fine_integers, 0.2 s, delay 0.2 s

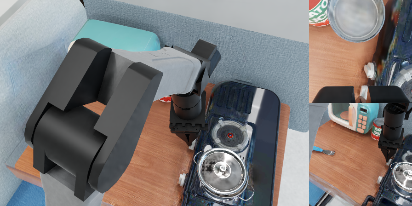R 359 -101 36, 20 -9 -98, 23 -96 14, 0. Camera 16 -144 649, 55 21 -81, 35 -94 0
35854,-10132,3587,29913,3650,2850,0

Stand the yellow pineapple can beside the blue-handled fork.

36100,-7753,6637,29971,3976,3267,4000
